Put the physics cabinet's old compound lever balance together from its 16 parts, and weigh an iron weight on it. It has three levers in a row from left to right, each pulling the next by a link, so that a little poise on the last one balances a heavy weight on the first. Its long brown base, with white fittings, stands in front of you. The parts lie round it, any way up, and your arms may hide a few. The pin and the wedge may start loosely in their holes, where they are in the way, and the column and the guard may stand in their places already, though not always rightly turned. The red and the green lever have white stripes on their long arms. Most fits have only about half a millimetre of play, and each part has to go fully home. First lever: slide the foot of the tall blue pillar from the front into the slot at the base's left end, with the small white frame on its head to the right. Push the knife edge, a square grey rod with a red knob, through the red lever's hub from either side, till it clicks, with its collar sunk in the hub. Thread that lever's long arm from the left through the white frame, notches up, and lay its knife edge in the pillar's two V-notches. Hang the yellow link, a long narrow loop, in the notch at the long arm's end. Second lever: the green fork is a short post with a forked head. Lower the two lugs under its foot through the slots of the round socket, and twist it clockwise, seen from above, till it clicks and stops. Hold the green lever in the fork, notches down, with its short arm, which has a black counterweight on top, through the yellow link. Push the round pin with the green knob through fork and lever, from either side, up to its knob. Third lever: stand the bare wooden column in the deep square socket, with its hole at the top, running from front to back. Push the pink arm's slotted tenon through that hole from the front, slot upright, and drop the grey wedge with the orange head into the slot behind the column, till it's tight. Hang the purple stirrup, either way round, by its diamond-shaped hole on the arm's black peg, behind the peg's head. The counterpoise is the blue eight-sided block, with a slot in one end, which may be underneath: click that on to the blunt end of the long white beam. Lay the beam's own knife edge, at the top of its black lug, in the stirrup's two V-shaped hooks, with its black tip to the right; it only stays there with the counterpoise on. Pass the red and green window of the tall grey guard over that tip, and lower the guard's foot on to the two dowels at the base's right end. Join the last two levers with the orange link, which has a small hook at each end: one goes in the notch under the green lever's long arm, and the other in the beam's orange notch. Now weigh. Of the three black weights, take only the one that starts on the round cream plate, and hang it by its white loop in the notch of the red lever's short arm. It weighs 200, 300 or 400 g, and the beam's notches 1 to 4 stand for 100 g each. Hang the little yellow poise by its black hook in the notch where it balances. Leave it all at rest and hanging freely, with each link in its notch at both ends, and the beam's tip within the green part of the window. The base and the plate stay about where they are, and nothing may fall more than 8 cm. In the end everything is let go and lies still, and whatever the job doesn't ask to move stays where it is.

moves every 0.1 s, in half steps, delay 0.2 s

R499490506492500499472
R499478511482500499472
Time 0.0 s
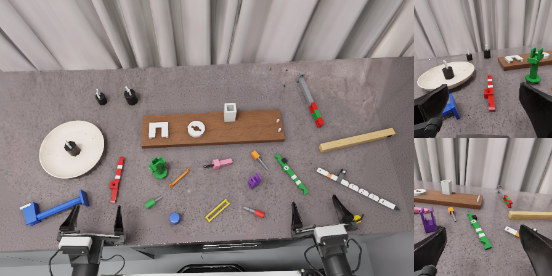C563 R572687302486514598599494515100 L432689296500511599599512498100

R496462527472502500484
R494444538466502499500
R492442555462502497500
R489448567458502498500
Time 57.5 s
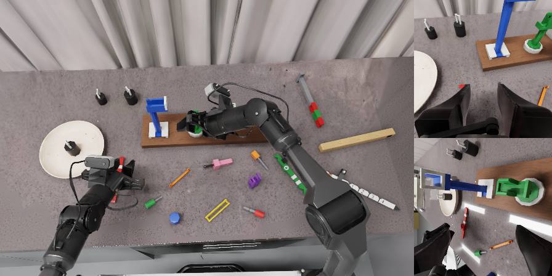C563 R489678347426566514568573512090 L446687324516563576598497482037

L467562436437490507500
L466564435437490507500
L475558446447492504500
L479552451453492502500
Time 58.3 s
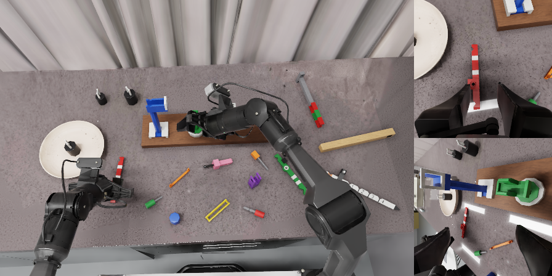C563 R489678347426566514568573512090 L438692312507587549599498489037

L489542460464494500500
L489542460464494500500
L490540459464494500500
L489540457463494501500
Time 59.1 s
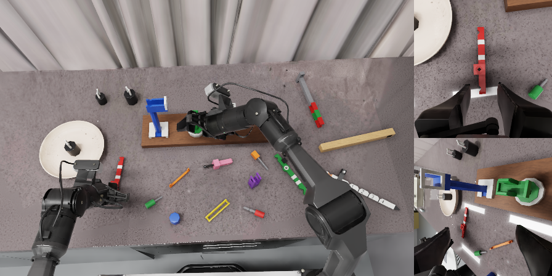C563 R489678347426566514568573512090 L435693307503593538600500491037

L498536471473494498500
L498538471473496498500
L499536470473496498500
L500532474476496499500
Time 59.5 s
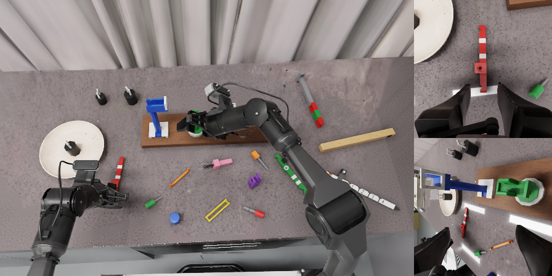C563 R489678347426566514568573512090 L435694307503593536600500492037

L499520480483496498500
L500512487492498499500
L499506493
L501502494
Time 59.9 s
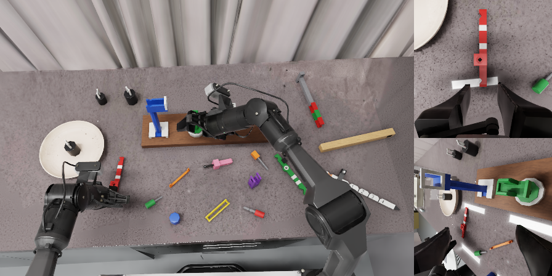C563 R489678347426566514568573512090 L435697304503596527600499493037

L501502494
L500502497
hold
hold
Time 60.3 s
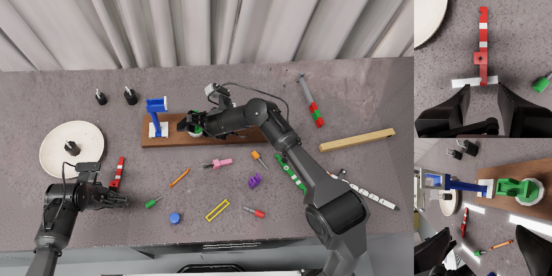C563 R489678347426566514568573512090 L435697304503596526600499493037

hold
L501514504
L502528509
L501536514502500499500
L502536516
L502530516
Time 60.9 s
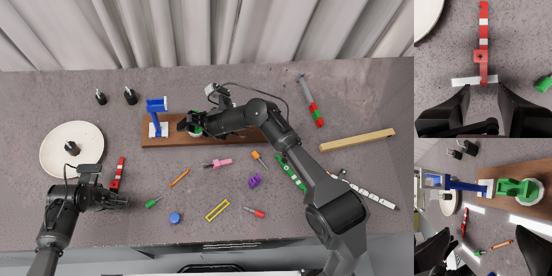C563 R489678347426566514568573512090 L435700303503597525600499493037

L503518513
L503514513503500498500
L504514512
L504516512
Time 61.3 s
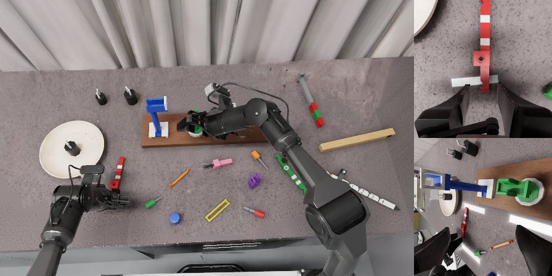C563 R489678347426566514568573512090 L434705305502597525600499494037

L504516512
L504516512
L503512510
L505506509
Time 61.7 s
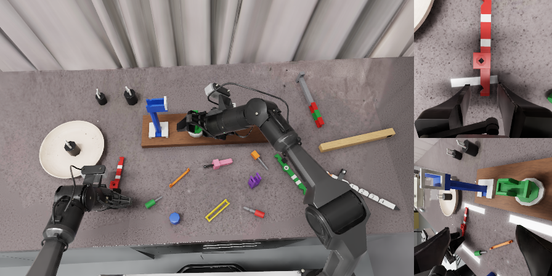C563 R489678347426566514568573512090 L434707305503597525600499494037

L503502508
L505500506
L505500506
L505500506
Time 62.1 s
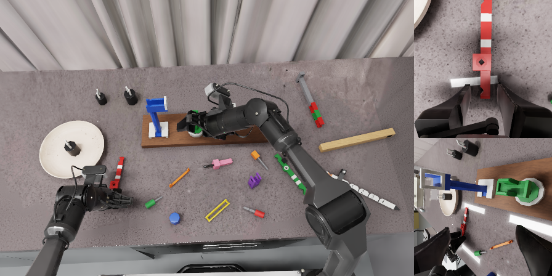C563 R489678347426566514568573512090 L434708306503597526600499494037

L504500505
L502500503
hold
L501500502500500497463
L500500500500500497463
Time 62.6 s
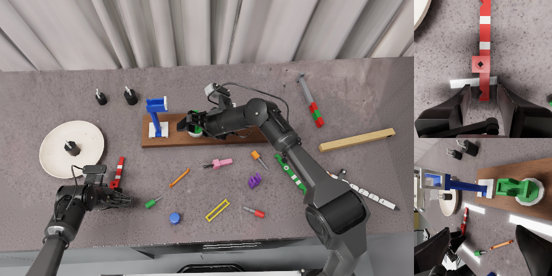C563 R489678347426566514568573512090 L435708307503596526600498494037

L500500500500498500477
L497500500500498500487
L498500501500498500487
L499500498500500500487
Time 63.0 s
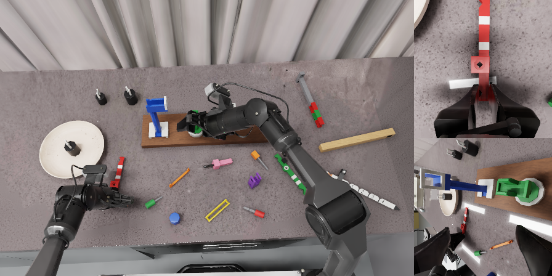C563 R489678347426566514568573512090 L435708307504596526600497494014

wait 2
L499484498
L499470498
L499456498
L500444503
L500456503
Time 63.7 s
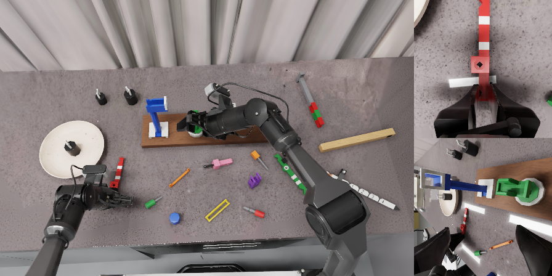C563 R489678347426566514568573512090 L435707306504597525600497494014

L498470501
L498482501
L498484504
L498484504
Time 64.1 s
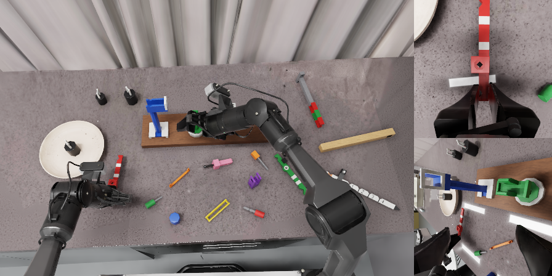C563 R489678347426566514568573512090 L435703306505597525600497494014

L498484504
L498488504
L497492502
L498496501
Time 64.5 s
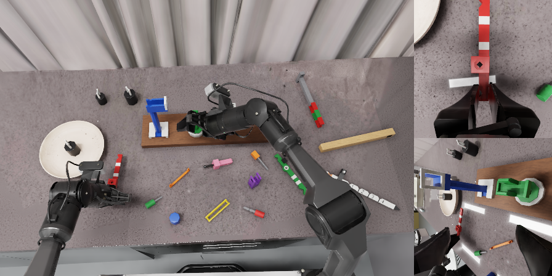C563 R489678347426566514568573512090 L435702306505597526600497494014

hold
hold
hold
R507502487503496495460 L521492504502498496490
R514508473507490489460 L542484508501498492490
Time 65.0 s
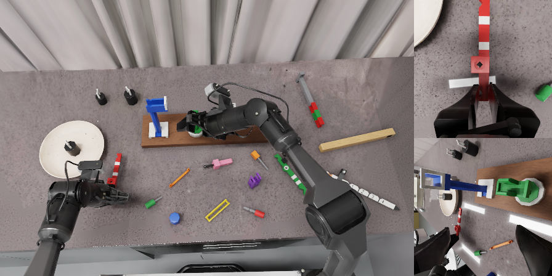C563 R489678347426566514568573512090 L435701306505596526600497494014

R525512457512484483464 L566478509501494482490
R530512448518478478484 L580476508499492473490
R529512449517480479494 L578480505496490472490
R535516447517476476500 L585482501492488468490
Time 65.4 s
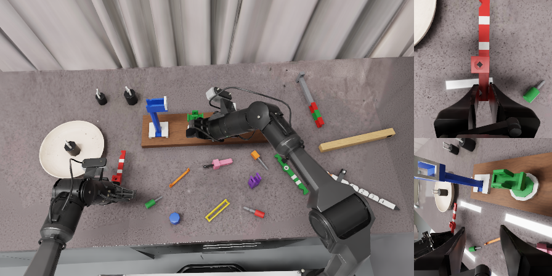C563 R493679343429569513570569517044 L441698308508596528600493496014

R538520442516474475500 L590482500490488465490
R533520448514476476500 L578486499491490469490
R539524446514476476500 L583484498488488466490
R546530443516474472500 L589482496489488463490
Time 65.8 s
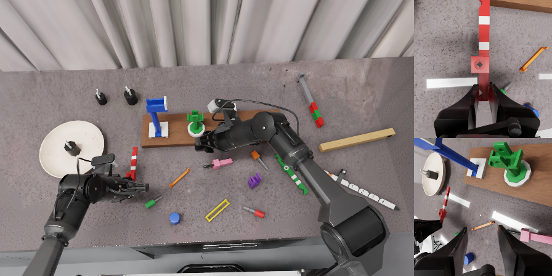C563 R498681335436576511574559531040 L452694309521594527597477503014

R538528452513476477500 L576484496488490469490
R544530450513474474500 L579480493487490467490
R549534446513472472500 L582476494486488463490
R542532454511476476500 L572480494487490467490
